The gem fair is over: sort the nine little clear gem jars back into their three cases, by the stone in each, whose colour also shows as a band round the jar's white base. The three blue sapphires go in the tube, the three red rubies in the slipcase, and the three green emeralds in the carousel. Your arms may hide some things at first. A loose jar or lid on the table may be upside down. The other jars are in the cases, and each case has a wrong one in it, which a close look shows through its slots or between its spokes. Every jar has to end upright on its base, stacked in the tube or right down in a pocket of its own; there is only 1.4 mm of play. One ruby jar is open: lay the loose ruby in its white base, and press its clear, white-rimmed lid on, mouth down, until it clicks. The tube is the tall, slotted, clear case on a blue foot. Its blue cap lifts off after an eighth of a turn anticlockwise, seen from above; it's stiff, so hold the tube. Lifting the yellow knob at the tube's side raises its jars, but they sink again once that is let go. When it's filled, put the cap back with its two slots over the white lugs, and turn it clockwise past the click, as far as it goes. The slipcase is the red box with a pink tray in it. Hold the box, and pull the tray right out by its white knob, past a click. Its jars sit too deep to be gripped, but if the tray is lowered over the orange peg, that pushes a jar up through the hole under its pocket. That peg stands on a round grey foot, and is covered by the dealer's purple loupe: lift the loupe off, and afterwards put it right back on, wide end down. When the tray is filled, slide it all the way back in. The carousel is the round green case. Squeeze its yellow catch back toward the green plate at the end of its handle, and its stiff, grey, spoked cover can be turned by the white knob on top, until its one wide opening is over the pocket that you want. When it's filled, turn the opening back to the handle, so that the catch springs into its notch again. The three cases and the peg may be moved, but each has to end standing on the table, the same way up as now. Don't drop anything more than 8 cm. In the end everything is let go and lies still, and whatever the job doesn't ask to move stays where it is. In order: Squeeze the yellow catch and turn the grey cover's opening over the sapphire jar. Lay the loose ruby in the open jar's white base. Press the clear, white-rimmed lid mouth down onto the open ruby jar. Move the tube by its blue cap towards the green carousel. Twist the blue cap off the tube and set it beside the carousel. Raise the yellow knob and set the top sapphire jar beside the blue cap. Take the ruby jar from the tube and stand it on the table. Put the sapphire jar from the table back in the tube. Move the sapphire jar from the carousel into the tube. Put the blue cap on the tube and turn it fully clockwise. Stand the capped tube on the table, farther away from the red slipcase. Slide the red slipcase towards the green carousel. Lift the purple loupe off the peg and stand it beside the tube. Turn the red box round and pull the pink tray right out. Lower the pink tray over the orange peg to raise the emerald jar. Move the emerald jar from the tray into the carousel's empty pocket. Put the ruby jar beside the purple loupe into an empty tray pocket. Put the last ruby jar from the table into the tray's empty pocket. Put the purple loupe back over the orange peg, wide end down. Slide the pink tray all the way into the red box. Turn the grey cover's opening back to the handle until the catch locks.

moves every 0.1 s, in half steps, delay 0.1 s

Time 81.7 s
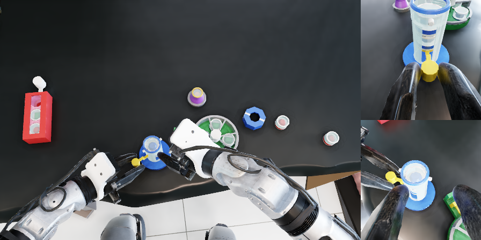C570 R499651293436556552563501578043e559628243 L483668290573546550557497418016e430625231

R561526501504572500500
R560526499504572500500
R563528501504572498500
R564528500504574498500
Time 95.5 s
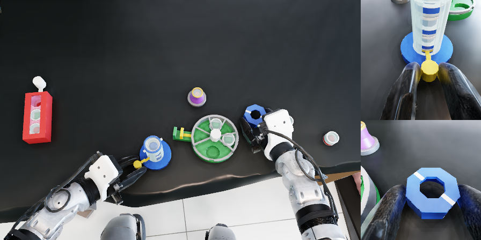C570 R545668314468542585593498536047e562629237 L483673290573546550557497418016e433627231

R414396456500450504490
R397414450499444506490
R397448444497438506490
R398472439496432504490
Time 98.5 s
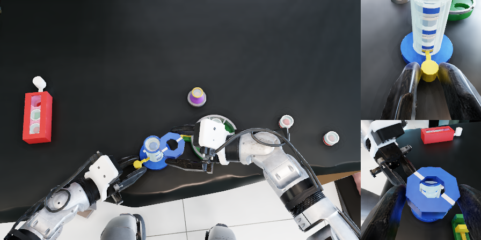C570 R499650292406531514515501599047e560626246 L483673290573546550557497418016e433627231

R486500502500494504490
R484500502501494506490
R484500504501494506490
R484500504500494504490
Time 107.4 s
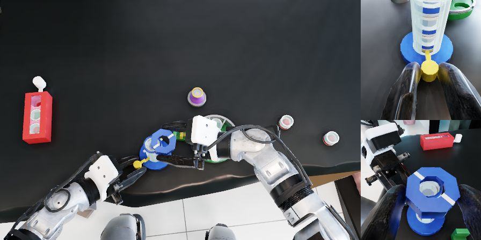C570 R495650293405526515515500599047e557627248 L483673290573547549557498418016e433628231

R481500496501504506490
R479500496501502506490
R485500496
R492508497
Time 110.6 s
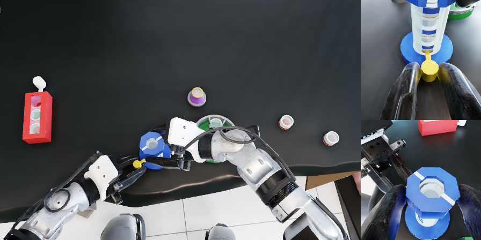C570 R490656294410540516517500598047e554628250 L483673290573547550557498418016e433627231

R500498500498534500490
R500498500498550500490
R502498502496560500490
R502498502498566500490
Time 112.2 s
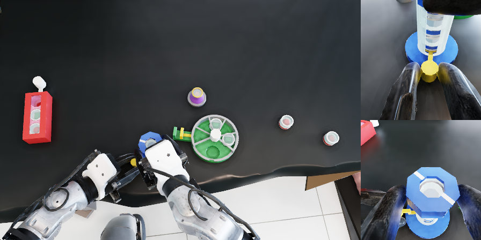C570 R488656294457542580588500547047e541640231 L482673291572547551558499419016e432627232

L509500491
L509500491
R502500500500496500490 L509500491
R502500500500492500490 L509500491
R502500500500492500490 L509500491500504498517
L505502491498504498517
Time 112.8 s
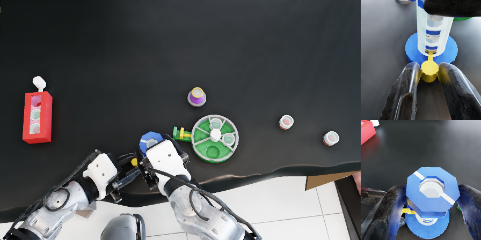C570 R489656294456541580587499548047e542640231 L483673291573546551558499418019e433627232

L501502494498502498513
L494502503
L495502505
L495502505
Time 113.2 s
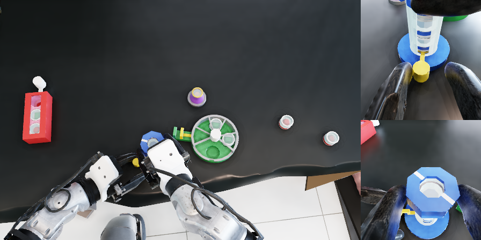C570 R489656294456541580587499549047e542640231 L484673289574546549556498417032e433627231

L495502505
L485490496
L477478489
L472468483
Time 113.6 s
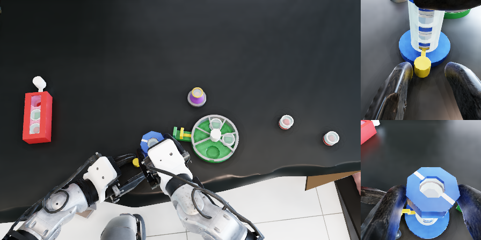C570 R489656294456541579587499549047e542640231 L481672288574547549556497417032e431626230

L474464485
R498484498 L442468519498476500537
R498468500 L410468553492452503538
R513426511500502502490 L386472576487434506523
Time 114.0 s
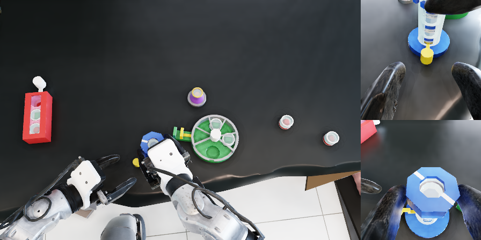C570 R490656294456544578587499550047e542640233 L471668289567549556566496425065e427621227

R527384527505504505490 L380474577485432506500
R558398548505514505490 L376480575485432506500
R585440558502522504490 L374484573485430508500
R611478574500528502490 L374490573485430508500
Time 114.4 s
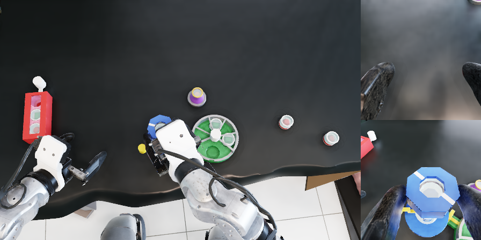C570 R498642300461544581590499544047e543638238 L451665302538558572590493458069e424617229

R618484583504528504490 L370494574485430508500
R621486588505528507490 L367498570485430508500
R622480592507530509490 L365500568483430508500
R617488591507528507490 L408502539489454505500
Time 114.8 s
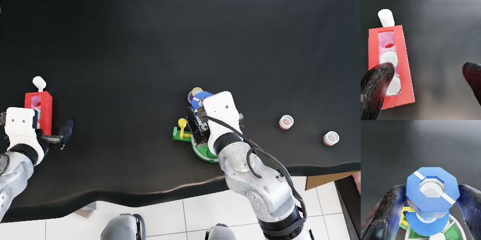C570 R519642314475546585596499529047e550634242 L430664316504565576600496498069e425617235

R619498591507528505490 L449502512492476503500
R617524587508528503490 L480498500498492502500
R619542587510528501490 L488494503
R595540567510522501490 L491492505
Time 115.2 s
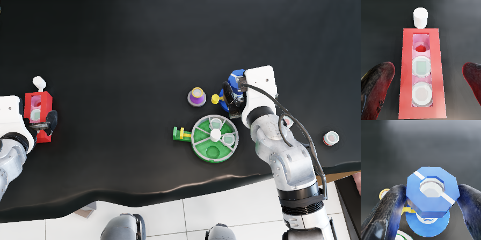C570 R538650327487547588599502513047e553631246 L425665317497568573600497507069e425618239

R571526552510516499490 L491490507
R538508534512508499490 L493492505
R517496524512502499490 L495494505
R508498513508500497490 L498494504
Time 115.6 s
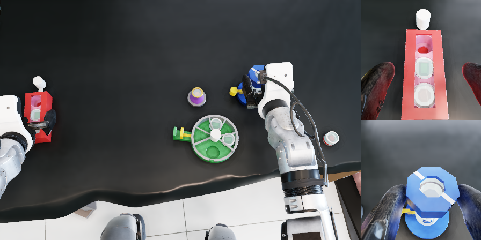C570 R546656333493544589600502507047e553629249 L424665317496568574600497508069e425618239

R505502509505500495490 L498496502
R505502507
R507500505
R506500503
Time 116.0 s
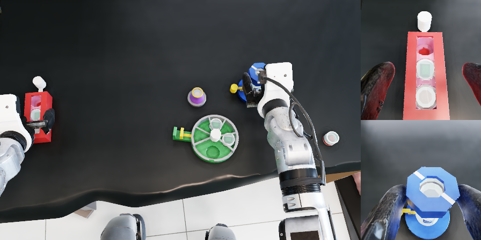C570 R546656334493542591600501507047e552629250 L423664317496567574600497509069e425618239

R504500502
R506500501
R506500501
R504500502
R504500502
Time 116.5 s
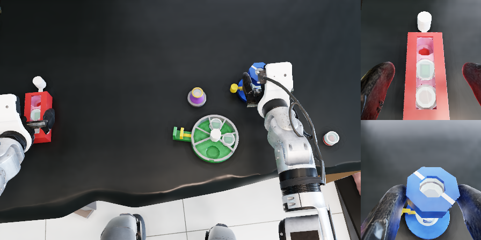C570 R546656334493542591600501508047e552629250 L423664317496567574600497508069e425617239

hold
hold
hold
R502500500500502500520
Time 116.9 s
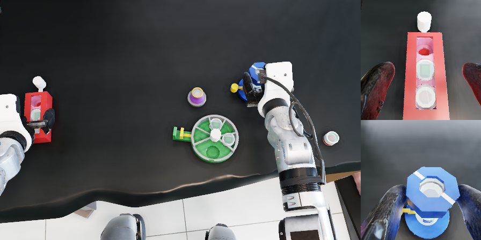C570 R546656334493542590600500508047e552629250 L424664317496567574600497508069e425617239

R502500500500502500520
R500498500500500500516
R496496500
R496496500
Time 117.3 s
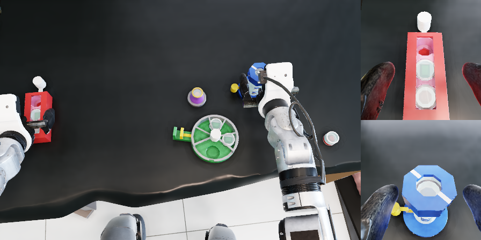C570 R547657334494543590600500507065e552629250 L424664317496567574600497508069e425617239

R498496502
R498496502
R499468494
R502438486
R462432454502496502477
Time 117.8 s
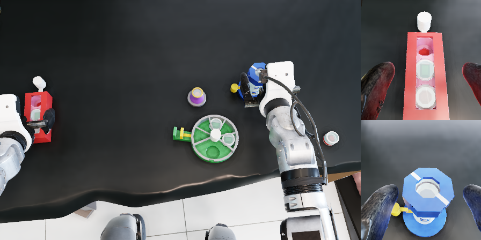C570 R547653333494542590600499507065e553629249 L424664317496567574600497508069e425617239

R419442429504492504477
R393464432502488502488
R393478450500486500500
R399530482484488498500
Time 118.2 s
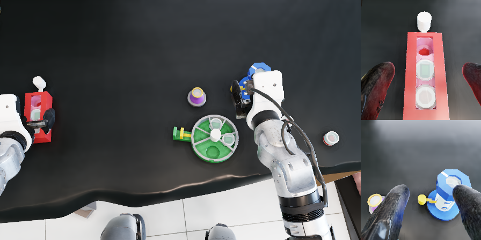C570 R533644322489540591599499512043e551633244 L424664317496567574600497508069e425617239

R402570503469488496500
R406600523459490493500
R413616528456492489500
R452586516471496491500
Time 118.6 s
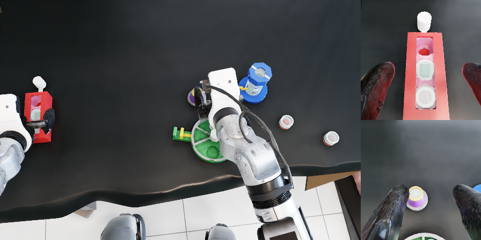C570 R515656326484557580598501519043e543632250 L424664317496567574600497508069e425617239

R486550502485498494500
R502516498
R496504498
R496502500
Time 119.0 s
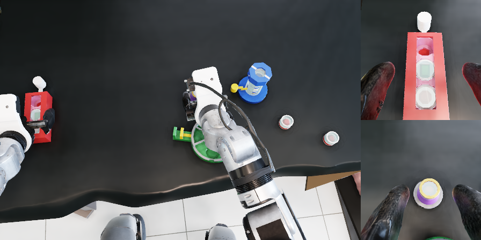C570 R513662326484563576598500520043e539630254 L424664317496567574600497508069e425617239

R494500501
R494500501
hold
hold
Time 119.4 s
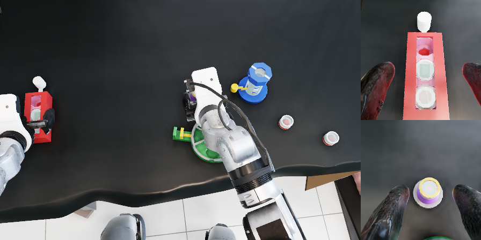C570 R513662326485563576598499520043e538630255 L424664317496567574600497508069e426618240

R497508512 L497514508
R497518523 L494526517498498500500
R498526518 L491536511
R501530508 L494540501
R500526502 L498538496
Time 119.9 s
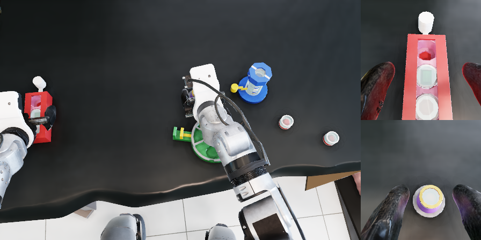C570 R513666329485563576598499520043e537628256 L423669320495568573599497510069e428620243

R498522502 L500534500
R498514502 L500524498
R500506502 L500514498
R500502500500502500460 L502506500500502502460
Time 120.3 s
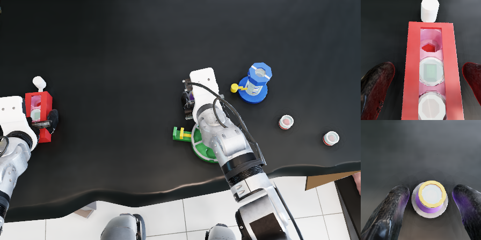C570 R513669329485563576598499520043e536628257 L422672320494568573599497510069e429621244

R498500500500500500460 L504506500500502500460
R500500500500500500473 L506504499500502500460
R500500500500500500476 L504506498500500500460
R500500500500500500476 L504506498500500500460
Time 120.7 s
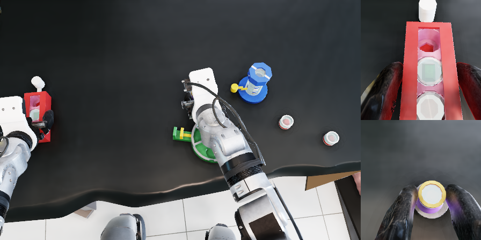C570 R512669329485563576598500520025e536628257 L422672320495567574599497510049e429621244

R500500500500500500476 L504504498498500500460
R500488500 L502490498
R500476500 L504474498
R498466500 L549476486500498498490
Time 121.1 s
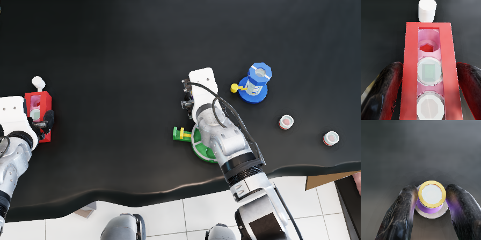C570 R512667330485562577598498521025e536628257 L423672319495569572600498509049e430622243

R498466498 L592480479504492498490
R496464498 L626480477508490497490
R498464498 L632480476506490499490
R550478476500498502490 L628484475504490502490
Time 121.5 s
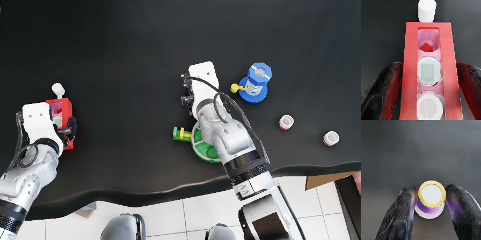C570 R512661330485563577598498521025e540628255 L441671314491569572599498515049e433626239

R601492454500494502490 L627488471504490502490
R626514439500490504490 L627490469504490502490
R614528438501488506490 L628486473506490503490
R579528456501490508490 L628486473506490503490
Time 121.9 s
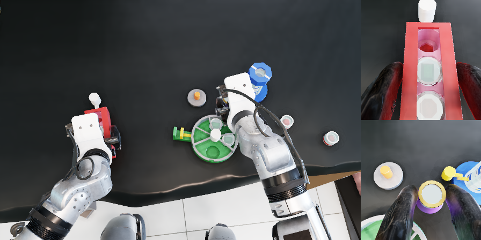C570 R535665320484564575597496523025e552630248 L465671308486569571598497522049e445634238

R555518473503494508490 L627488471504492504490
R527514491503496506490 L600492476504494504490
R517520494 L574494481504496504490
R510520499 L539500491504498504490
